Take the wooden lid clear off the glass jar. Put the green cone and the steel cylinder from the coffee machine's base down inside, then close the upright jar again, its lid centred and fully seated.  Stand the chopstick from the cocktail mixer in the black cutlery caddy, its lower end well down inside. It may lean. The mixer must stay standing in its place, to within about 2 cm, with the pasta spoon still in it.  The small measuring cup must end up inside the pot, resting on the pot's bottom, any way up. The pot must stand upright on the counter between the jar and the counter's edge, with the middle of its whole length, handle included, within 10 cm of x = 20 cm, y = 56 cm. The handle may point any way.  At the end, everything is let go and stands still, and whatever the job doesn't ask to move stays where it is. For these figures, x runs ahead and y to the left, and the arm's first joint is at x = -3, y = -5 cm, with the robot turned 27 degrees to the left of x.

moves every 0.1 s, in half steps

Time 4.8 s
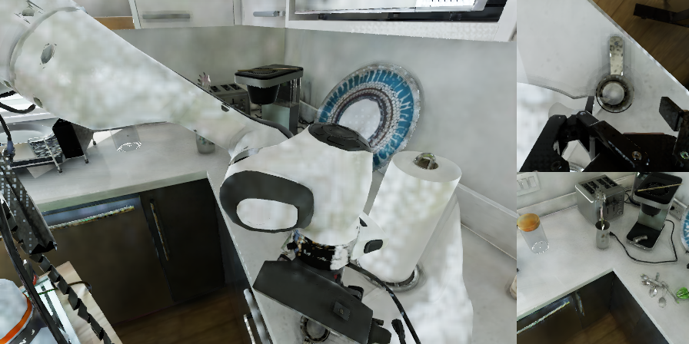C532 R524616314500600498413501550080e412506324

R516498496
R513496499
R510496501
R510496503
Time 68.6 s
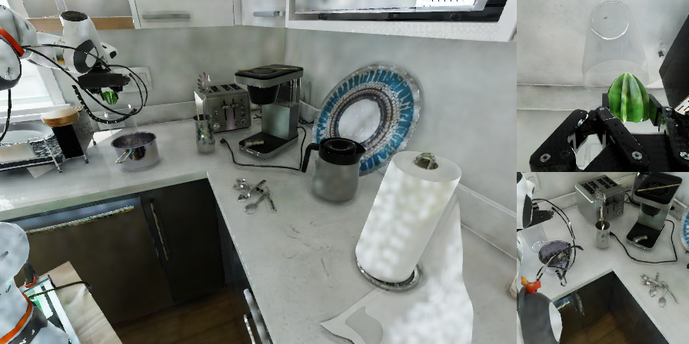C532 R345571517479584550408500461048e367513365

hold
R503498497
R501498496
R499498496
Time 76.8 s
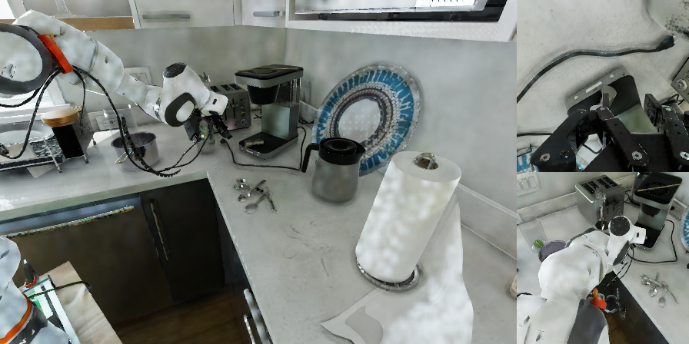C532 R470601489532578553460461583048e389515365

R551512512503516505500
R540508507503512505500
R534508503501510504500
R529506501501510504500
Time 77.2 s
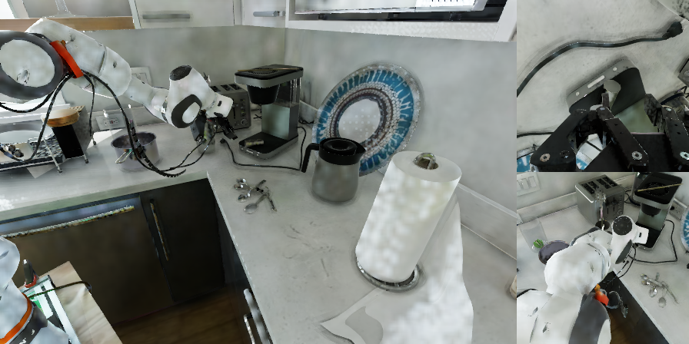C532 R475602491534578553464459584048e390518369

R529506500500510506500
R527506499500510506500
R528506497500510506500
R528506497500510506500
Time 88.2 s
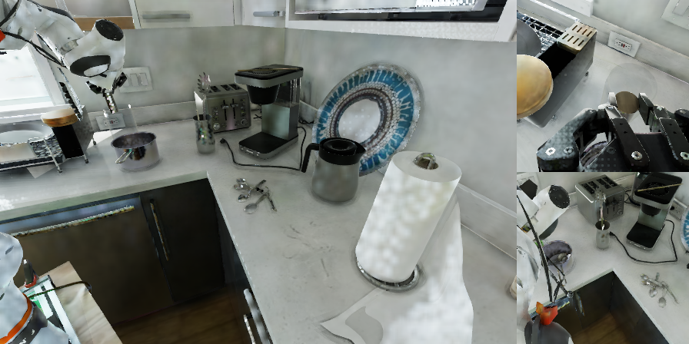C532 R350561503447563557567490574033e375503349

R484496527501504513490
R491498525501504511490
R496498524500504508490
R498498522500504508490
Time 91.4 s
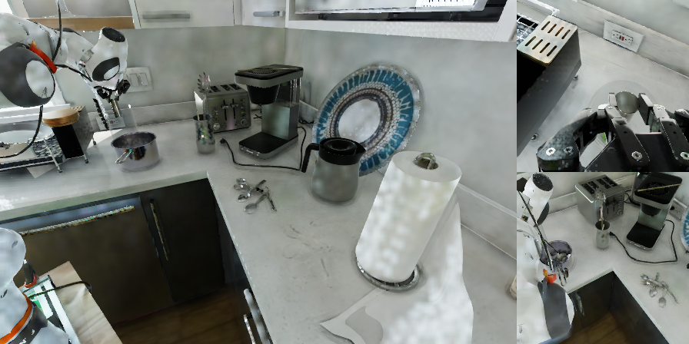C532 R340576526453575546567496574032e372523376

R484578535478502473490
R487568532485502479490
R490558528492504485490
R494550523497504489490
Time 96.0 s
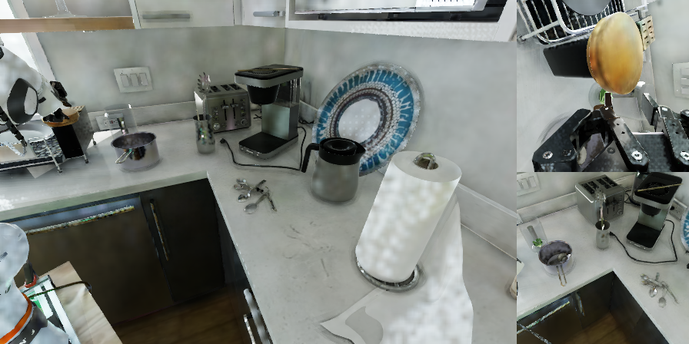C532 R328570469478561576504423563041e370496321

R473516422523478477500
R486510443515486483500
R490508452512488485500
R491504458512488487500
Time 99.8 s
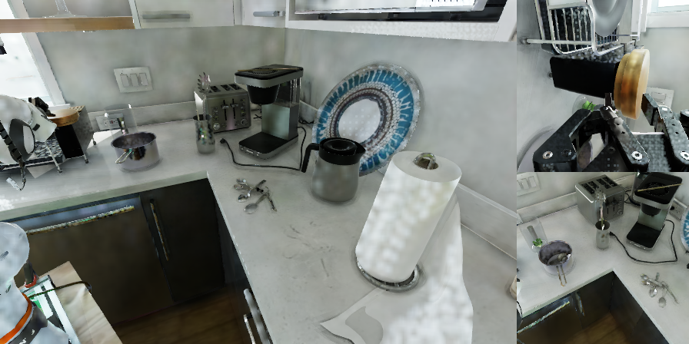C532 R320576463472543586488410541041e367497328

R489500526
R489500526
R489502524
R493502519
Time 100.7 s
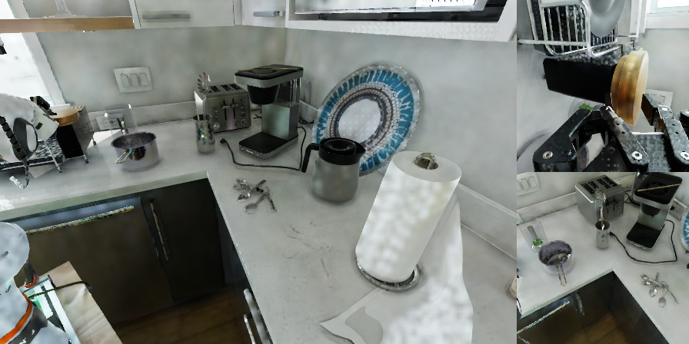C532 R318576466471542586487409540041e367497332

R497500505
R497500503
R496500501
hold
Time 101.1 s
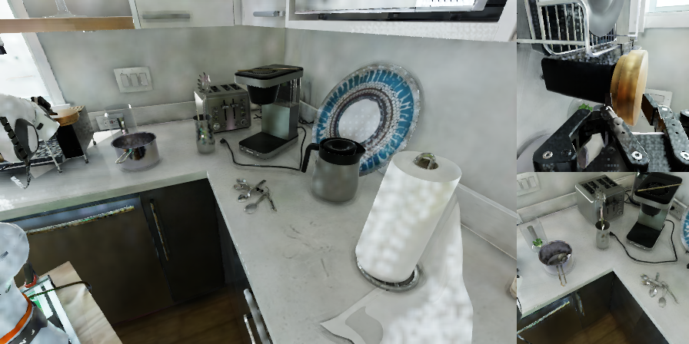C532 R318576467471542586488409540041e366498333

hold
hold
hold
hold
hold
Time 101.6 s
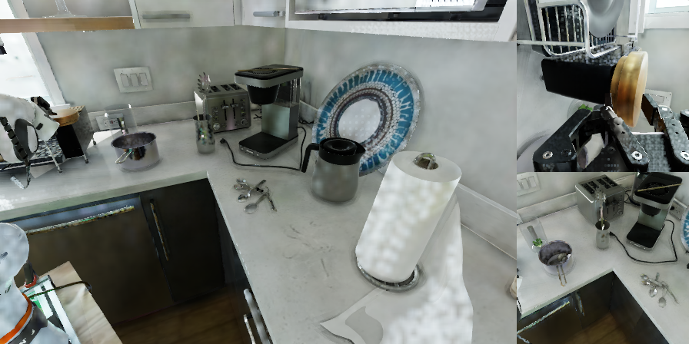C532 R318576467471542586488409540041e366498333

R500500500500500500460
R500500500500500500460
R500500500500500500462
R500500500500500500471
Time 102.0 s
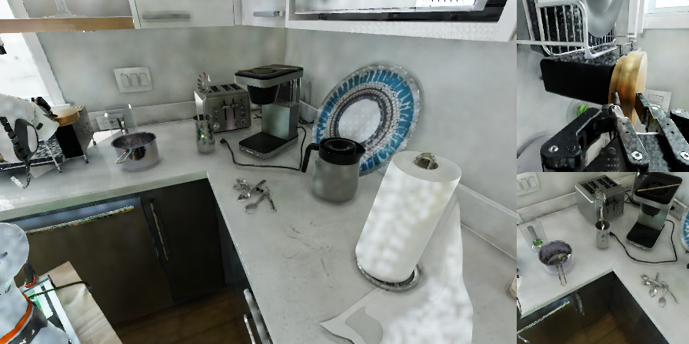C532 R318576467471541586488409539025e366498333

R501502498500500500475
R501502498500500500475
R501502498500500500475
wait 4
R501486498
R501470498
R506460508
R512450518498502499490
R526458542496506499490
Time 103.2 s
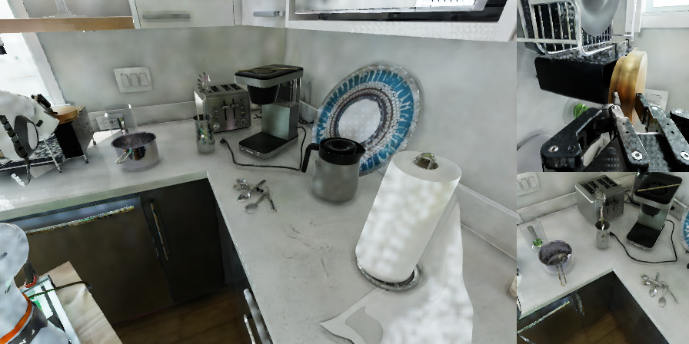C532 R318573469471541587487409539025e367497332

R538466560494510500490
R546476575492510500490
R548484583492512498490
R548490592492512498490
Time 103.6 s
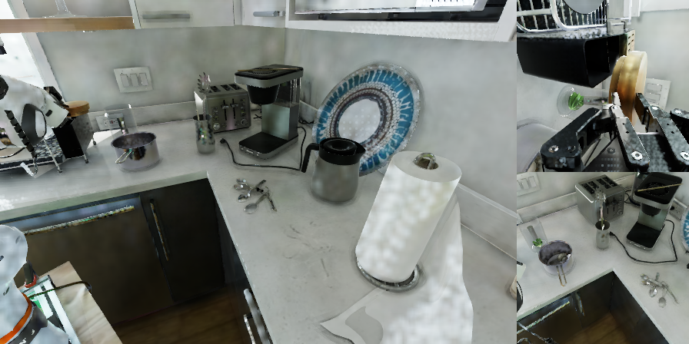C532 R326570477476544587489410542025e367498334

R543494594492510498490
R541494596492510500490
R542494596492510500490
R542494596492510500490
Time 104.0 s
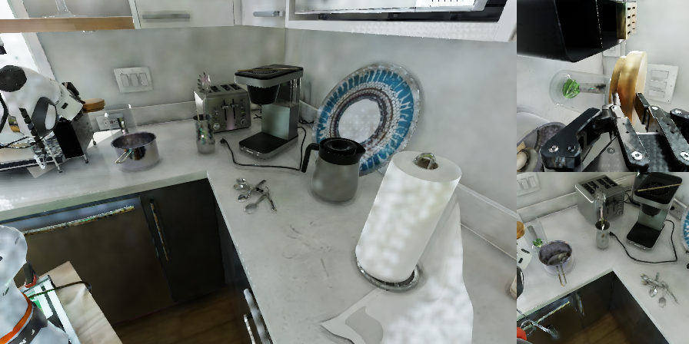C532 R334570489482547586490412546025e367500341

R536494597492510500490
R516492571496506501490
R507494566496504501490
R505498559496502501490
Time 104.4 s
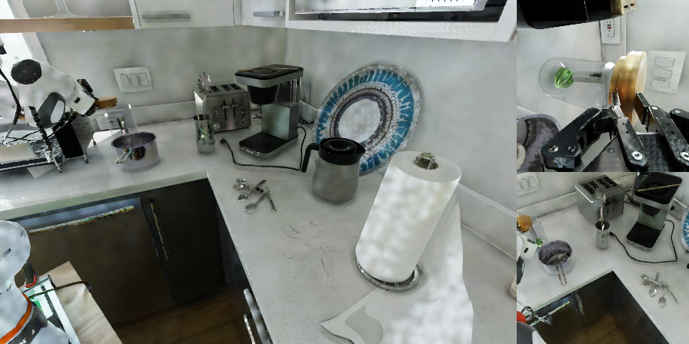C532 R340571499486549586492413549025e366502347

R512498557496504501490
R506496545
R504496540496502501490
R499496535
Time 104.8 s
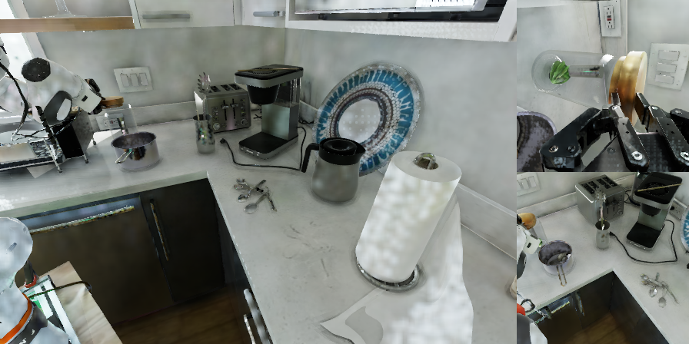C532 R343572505489551585493414550025e364505352

R499494533498502501490
R499492529
R499494527
R495494526496500501490
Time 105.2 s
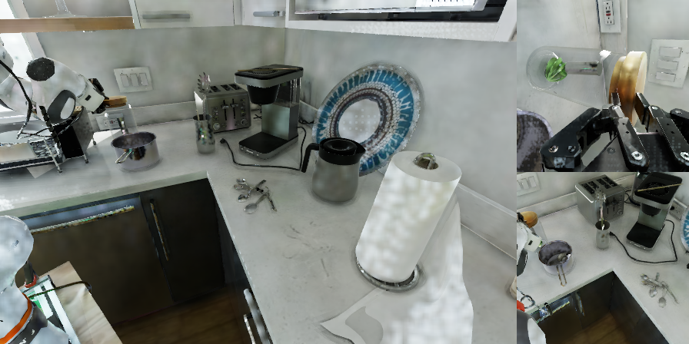C532 R344572509490551585493414550025e363506354

R498494524
R500492525
R495490519
R493490512
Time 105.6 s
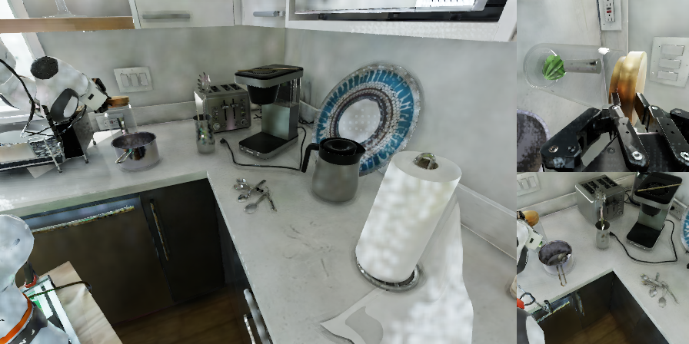C532 R345573511490552585493414551025e362507355

R491492510
R492490506
R492490506
R492490506
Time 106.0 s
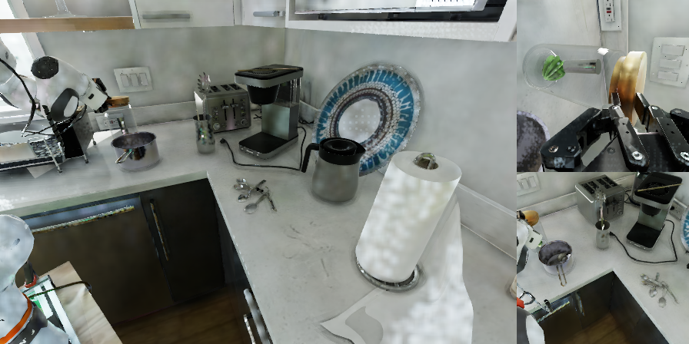C532 R345573511490552585493415552025e362507356

R493490504
R493494502
R494498500
hold
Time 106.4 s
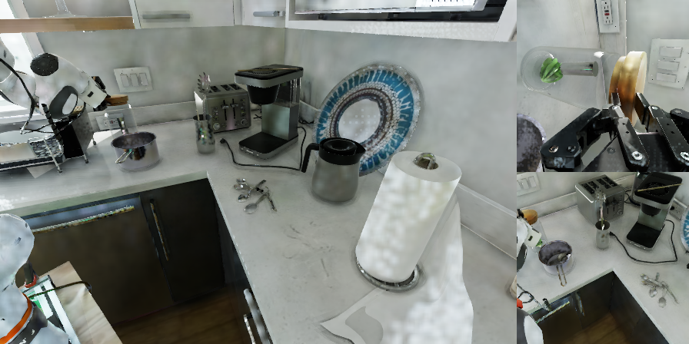C532 R344571512489552585493415552025e361507355

hold
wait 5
R500506500502502501490
R501512502
R501516502
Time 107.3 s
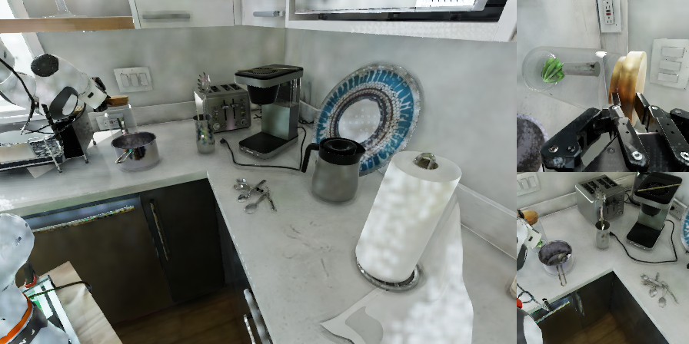C532 R344573512489553584493415552025e361507356

R499518502
R500514506
R502510509506502500490
R503506511508502500490
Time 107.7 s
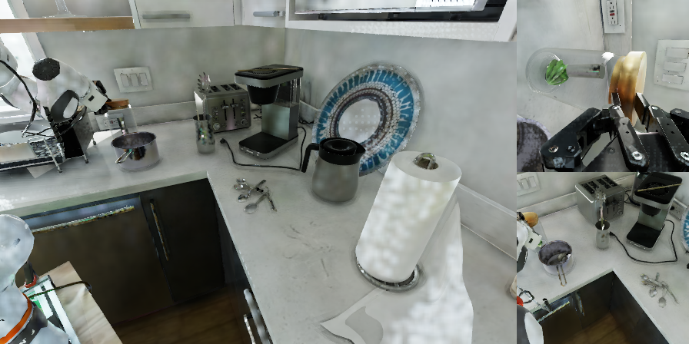C532 R343576512490553584494415553025e361508357

R503502513508502500490
R503502511510500501490
R504502507512500501490
R505504505513500499490
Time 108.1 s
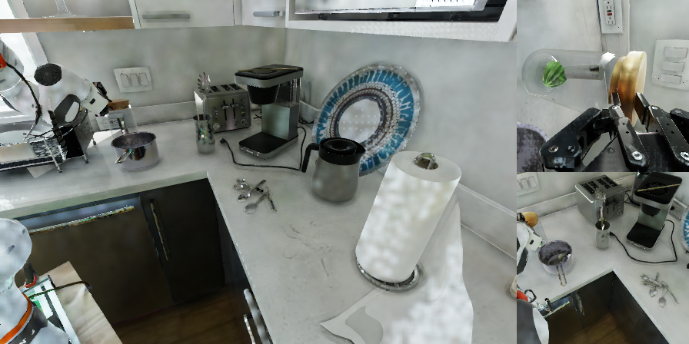C532 R343577513489550586495414550025e363509360

R506508500515500500490
R503508495515500500490
R500510492512500501490
R499510489512500503490
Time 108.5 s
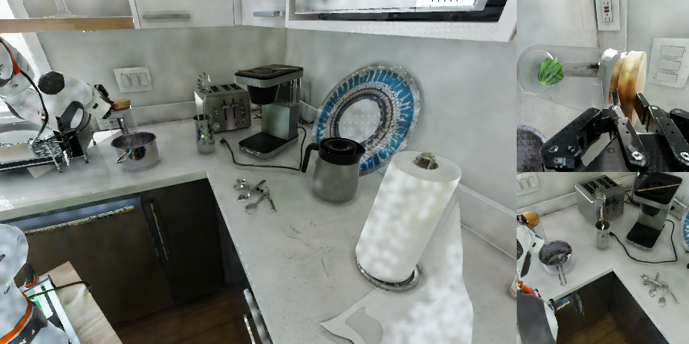C532 R344578514490546588493411545025e366511362

R497508487511500505490
R499504487507500504490
R499502489505500503490
R499504489
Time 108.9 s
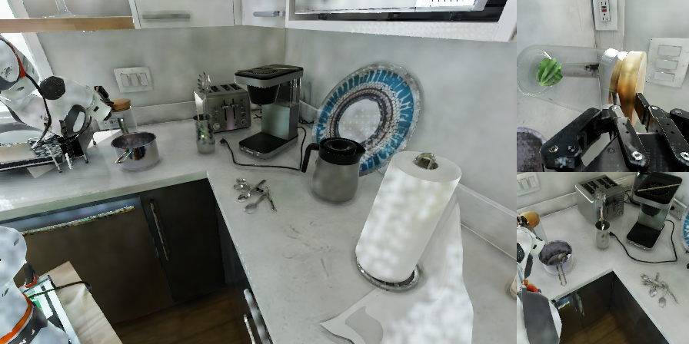C532 R344579514490543590494410543025e367512364

R497504489
R497504489503500503517
R498502491501500502517
R498502493501500502517
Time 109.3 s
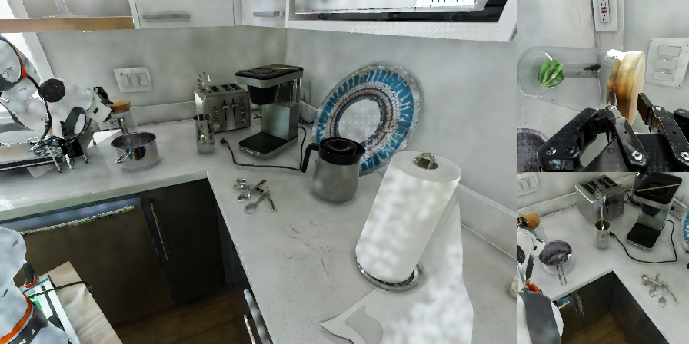C532 R344579513489542590494409542035e368512364

R499498496501500502510
hold
hold
hold
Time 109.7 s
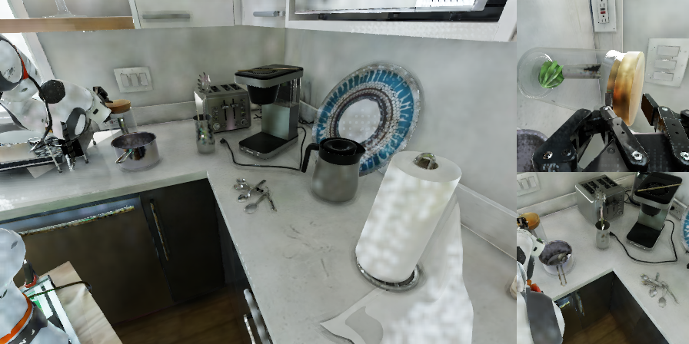C532 R344579513489542590495409541042e369511363

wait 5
R503496480
R505496460
R511490437
R516484419497500497500
R537486425489500495500
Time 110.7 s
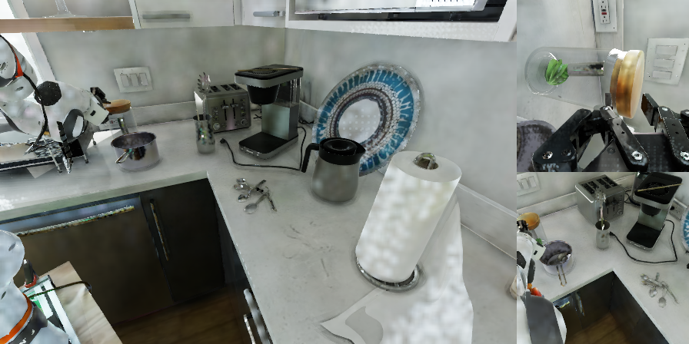C532 R345578506489541590495409541042e370509359

R552488437484500491500
R574496458476498489500
R586502473470496488500
R595506484469496485500
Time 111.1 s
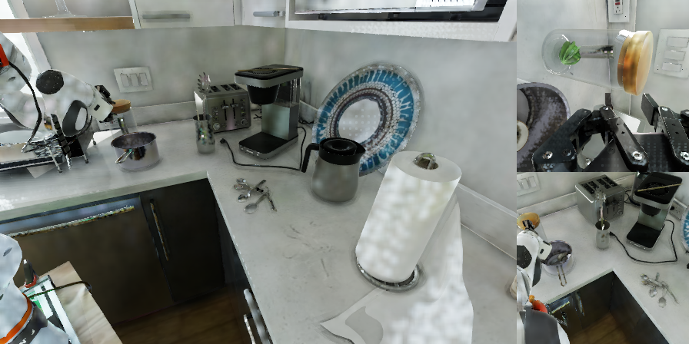C532 R355578501491551586490414550042e372504351

R596508489469498485500
R589506491469498485500
R586502496471500486500
R585496498472502482500
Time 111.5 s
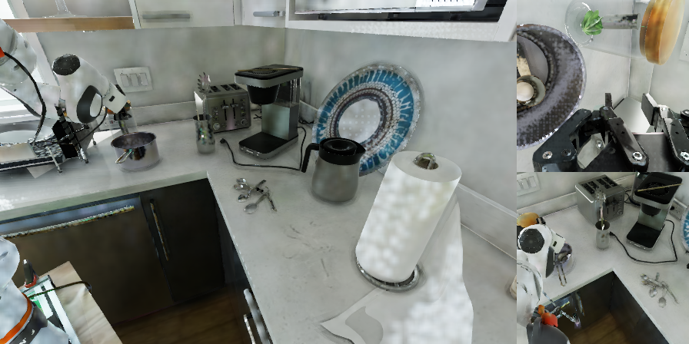C532 R371579499496564577484423562042e375502347

R585494500474504483500
R583494500476508481500
R583492500478510482500
R583490500479514478500
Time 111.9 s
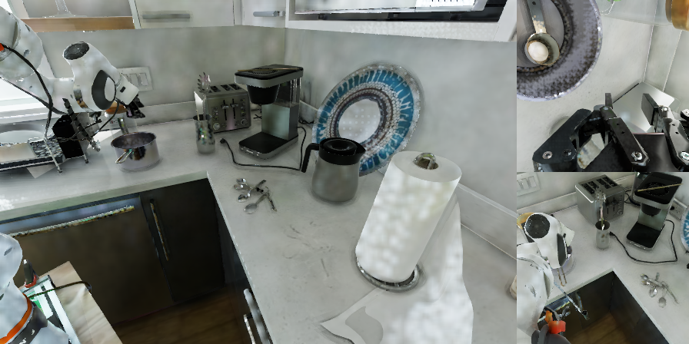C532 R385580498506572569479433571042e376501346

R583488500481516478500
R585484498482518474500
R585482498484520475500
R585480498484522473500
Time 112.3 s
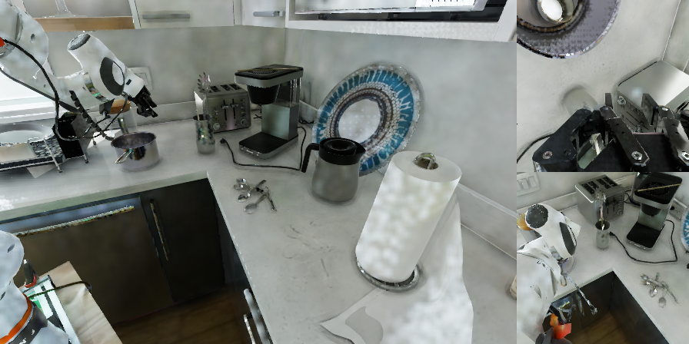C532 R397579496519576563478441578042e377501345

R585480498487524472500
R585480498487524472500
R587482501487524470500
R582484503489522472500
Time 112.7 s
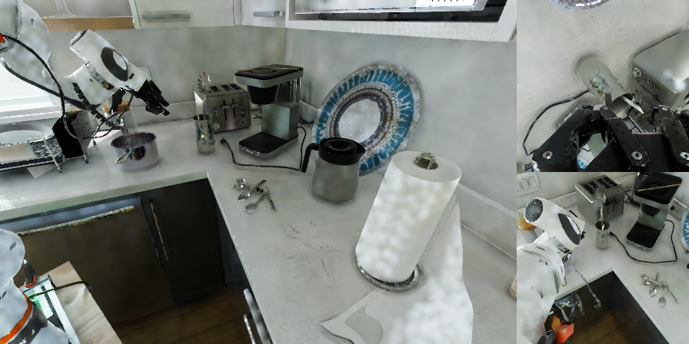C532 R413576493539575553480451585042e378501346

R572486509490520475500
R559490512491516479500
R537492516492512485500
R529494516493510486500
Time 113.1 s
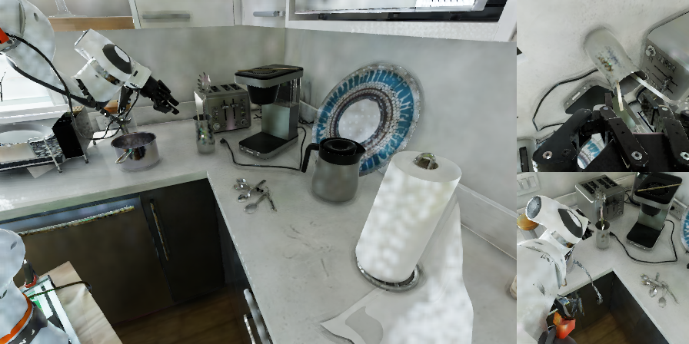C532 R422575492550573547482456588042e378502347

R524492517493508488500
R523492514495508488500
R523492514495508488500
R521494514495506488500
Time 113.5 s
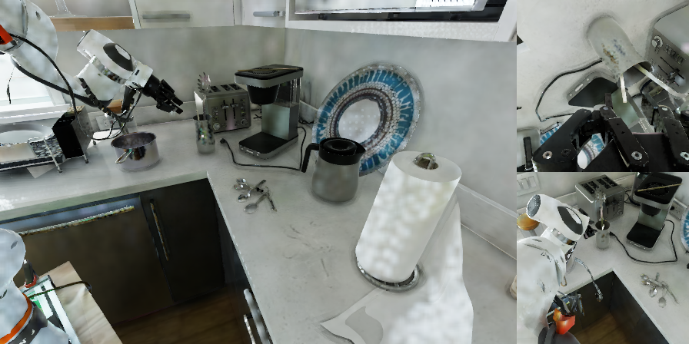C532 R426574492555571544484458589042e378503349

R517494513494506490500
R517494513496506491500
R515494514496506491500
R508494515496504493500
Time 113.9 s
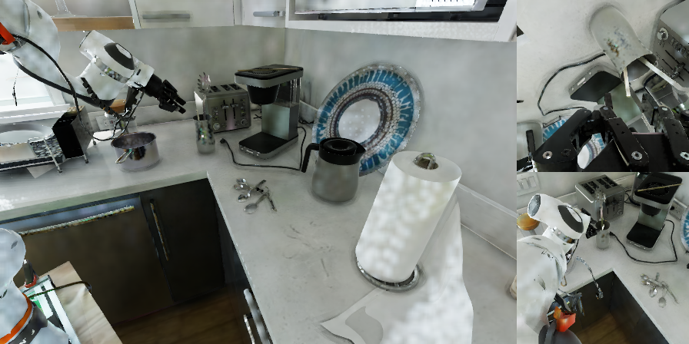C532 R429574491558570541484460590042e378503350

R504496516497504495500
R500496516
R498496514
R498496514
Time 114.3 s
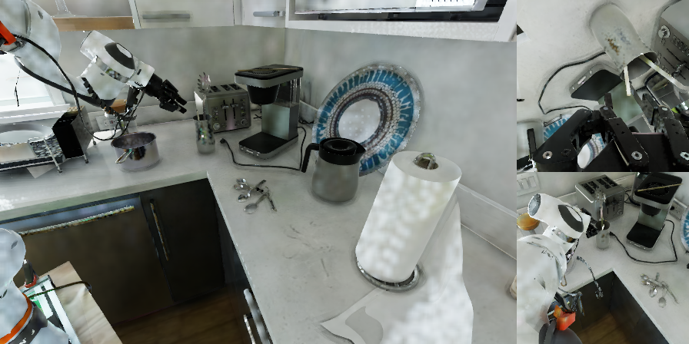C532 R429574491559570541485460590042e378504350

R496496514
R496498514
R497500510
R500500506
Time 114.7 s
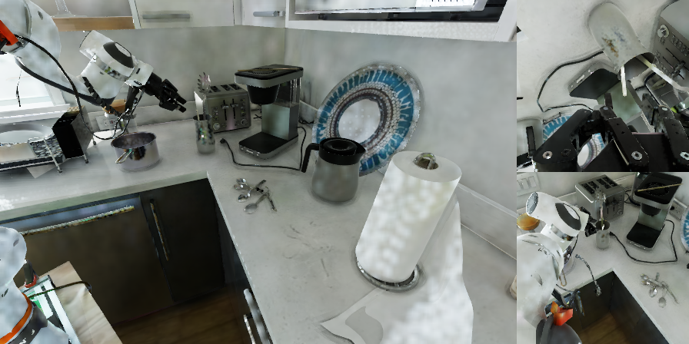C532 R429574493560569540485461591042e377504352

hold
hold
hold
R499500498
